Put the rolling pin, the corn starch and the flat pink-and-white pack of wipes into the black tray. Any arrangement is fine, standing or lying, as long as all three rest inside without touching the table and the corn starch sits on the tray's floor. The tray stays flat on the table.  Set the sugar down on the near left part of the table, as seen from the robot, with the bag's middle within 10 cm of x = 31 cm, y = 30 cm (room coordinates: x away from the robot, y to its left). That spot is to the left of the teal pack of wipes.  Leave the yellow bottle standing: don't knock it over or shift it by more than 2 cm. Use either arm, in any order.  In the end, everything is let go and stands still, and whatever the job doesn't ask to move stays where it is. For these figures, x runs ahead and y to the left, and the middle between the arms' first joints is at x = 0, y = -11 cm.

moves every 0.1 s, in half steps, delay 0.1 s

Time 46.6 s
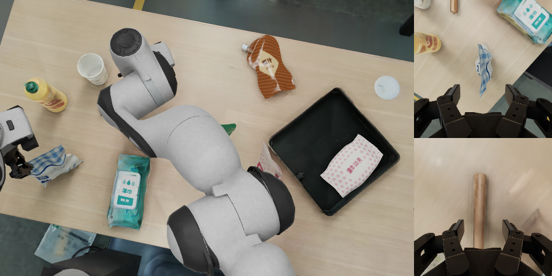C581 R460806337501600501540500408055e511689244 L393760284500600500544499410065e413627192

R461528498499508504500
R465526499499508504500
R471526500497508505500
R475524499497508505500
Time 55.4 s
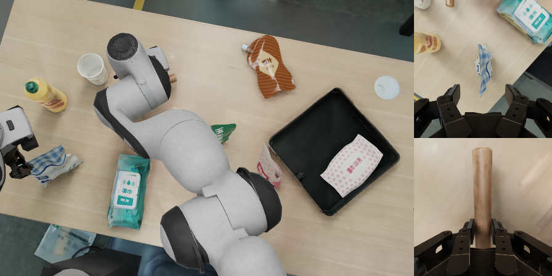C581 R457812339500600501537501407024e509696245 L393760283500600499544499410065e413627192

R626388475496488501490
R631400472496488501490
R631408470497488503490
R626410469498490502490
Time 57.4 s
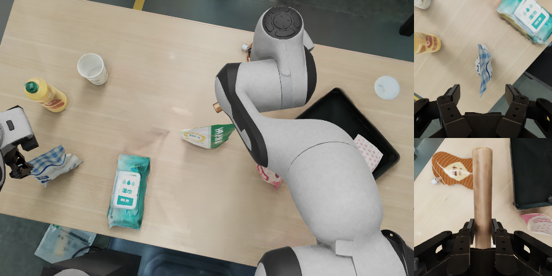C581 R538765328503600500550499413024e544647223 L393760283500600499544499410065e413627192

R556488476500496508490
R558492475500494508490
R568496473502494508490
R555496480501494506490
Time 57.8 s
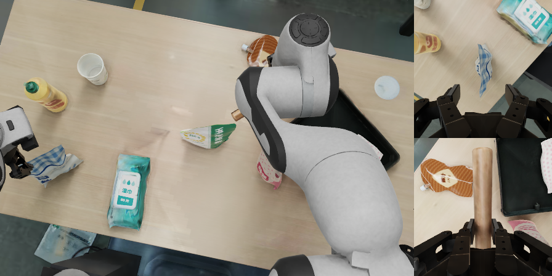C581 R549764323503600499551498414024e547644219 L393760283500600499544499410065e413627192

R559498479501494506490
R559498479501494506490
R566498476504494507490
R553498482504496507490
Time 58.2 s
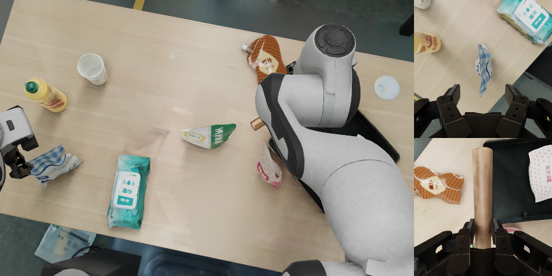C581 R560765318503600498553497415024e550643217 L393760283500600499544499410065e413627192

R559500481504496507490
R561504481503494505490
R567508479503494505490
R554506486503494505490
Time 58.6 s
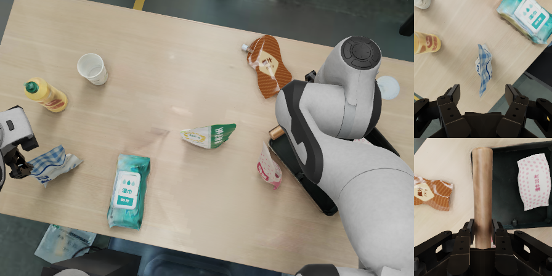C581 R572767313503600498554497416024e552642215 L393760283500600499544499410065e413627192

R552518487504494507490
R553530489504494507490
R557542488503494505490
R546538494503496505490
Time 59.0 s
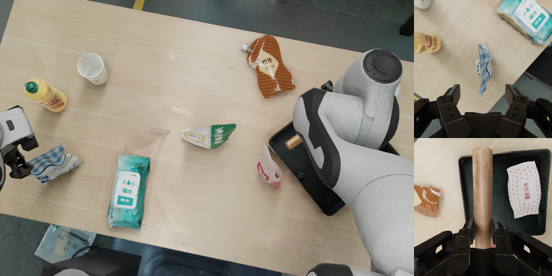C581 R581770308502600498556497417024e555642214 L393760283500600499544499410065e413627192

R539556502503496505490
R533572509503494505490
R533588511503494505490
R528578515503494505490
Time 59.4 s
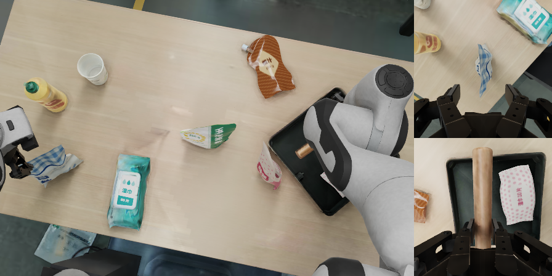C581 R588777304502600499556498418024e558644215 L393760283500600499544499410065e413627192

R522584518501494506490
R517588523503494503490
R516596525503492503490
R515582530502492502490
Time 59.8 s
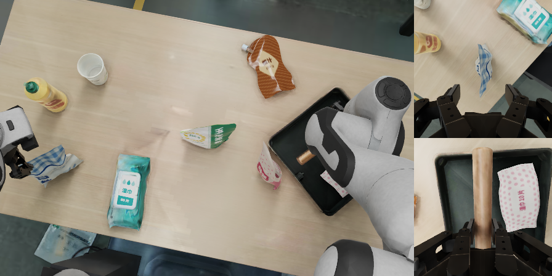C581 R590788302500600499557499418024e562649219 L393760283500600499544499410065e413627192

R515588530502492502490
R515592534502492500490
R516598535502492500490
R516580537502492500490
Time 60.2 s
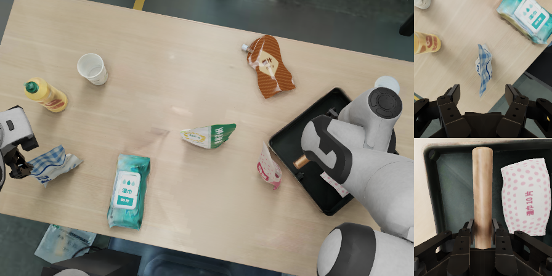C581 R590800301499600499559500419024e565655224 L393760283500600499544499410065e413627192

R516578537500494498490
R516572537502494498490
R516566537502494498490
R516554535502494498490
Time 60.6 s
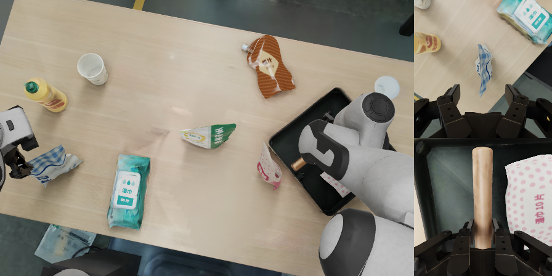C581 R590810301499600499559500420024e567661229 L393760283500600499544499410065e413627192

R515550534
R515544534
R515542534
R513540534
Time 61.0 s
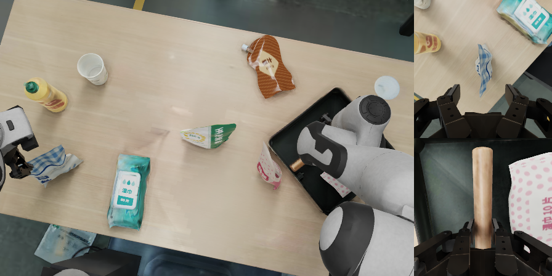C581 R590815301499600499560500420024e569665231 L393760283500600499544499410065e413627192

R513534534
R513534534
R515536532
R515538532
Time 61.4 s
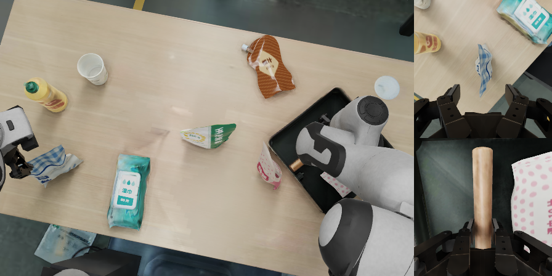C581 R590817302498600499560500420024e569667232 L393760283500600499544499410065e413627192

R515534530
R515530530502496498518
R515524532502496498518
R515520532502496498518
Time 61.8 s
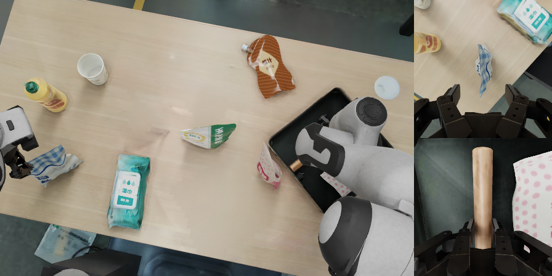C581 R590819301498600499560500420027e569668233 L393760283500600499544499410065e413627192

R515520532502496498511
R513520530
R512520526
R511514522
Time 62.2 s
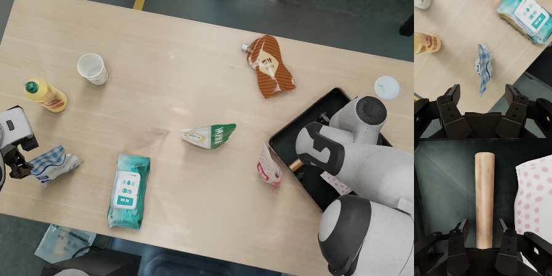C581 R590821303499600499560500420042e569670234 L393760283500600499544499410065e413627192

R508504519
R506496511
R505494503
R502496498
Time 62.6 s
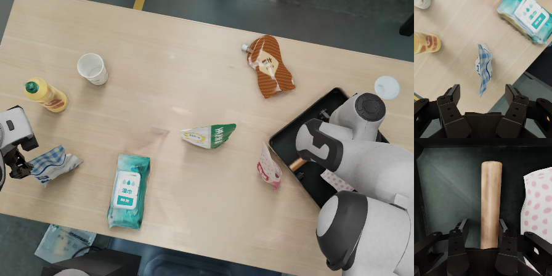C581 R592822306500600500561501421042e570672236 L393760283500600499544499410065e413627192

R499496494
R497496495
R497496495
R497494497
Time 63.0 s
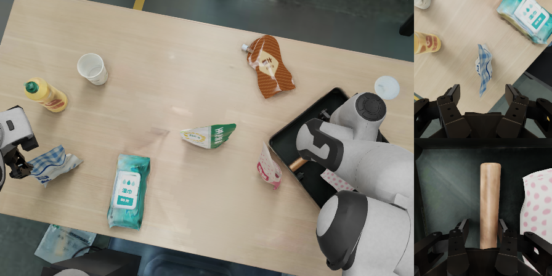C581 R592823306500600500561500421042e570672236 L393760283500600499544499410065e413627192

R497494497
R498494498
R498494498
R498494498
R498494498
R498494498
R498494498
R498496498
R497498497
R497498497
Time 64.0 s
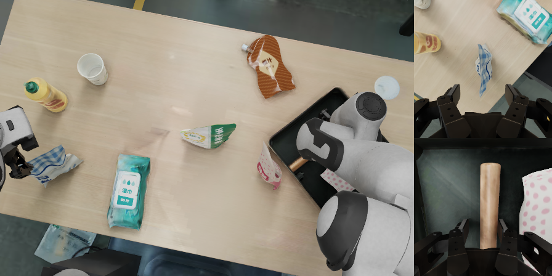C581 R592822306500600500561500421042e570672235 L393760283500600499544499410065e413627192

R497500497
R497500497
R499500496
hold
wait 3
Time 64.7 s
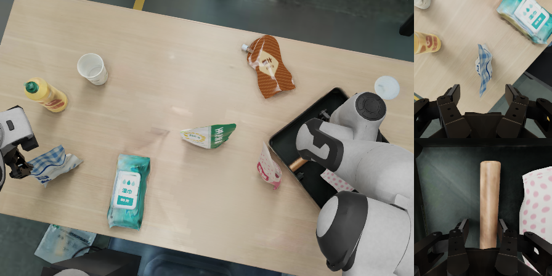C581 R592822305499600499562500421042e569672235 L393760283500600499544499410065e413627192

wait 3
R500470500
R500438500
R496396499500504500500
R487364497498508500500
R462354494498514500507
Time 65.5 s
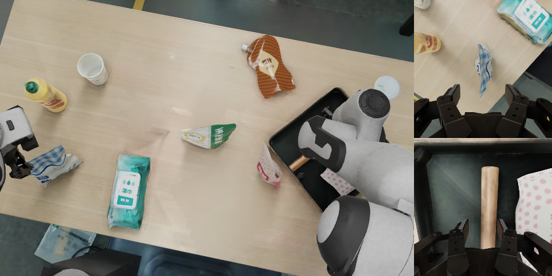C581 R592814306500600500561500421042e568666232 L393760283500600499544499410065e413627192

R436356489498518500507
R405374486498520500511
R384392484496520501505
R381420487497518503509
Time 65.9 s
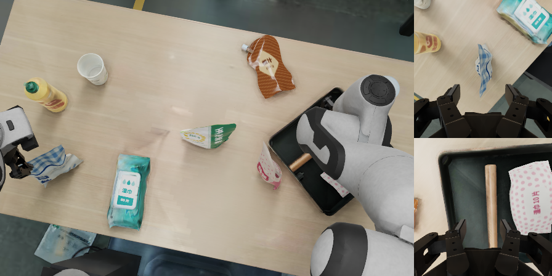C581 R585793306502600499555498417052e561652224 L393760283500600499544499410065e413627192

R387438489497518503500
R398452493499518504500
R432470496499514504500
R434474498499514504500
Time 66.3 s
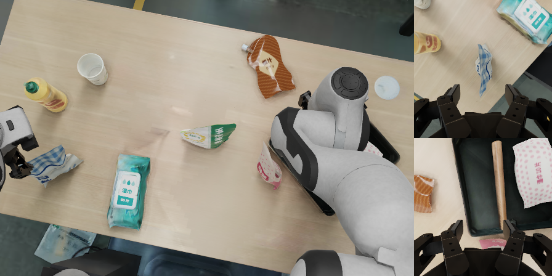C581 R569782305502600498550497413058e553644218 L393760284500600500544499410065e413627192

R428474497499514504500
R414470498499516504500
R426474499499512504500
R420474501499512504508
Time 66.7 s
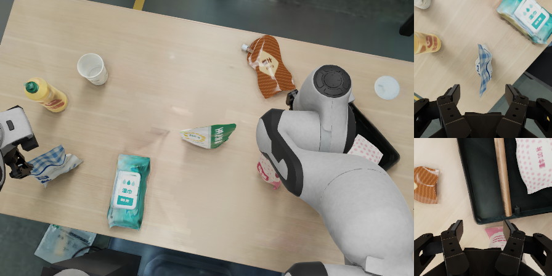C581 R559779304503600497545496411058e549642216 L393760284500600500544499410065e413627192

R416474500499514504508
R406474500499516504507
R424480500499512504500
R420480499499512504500
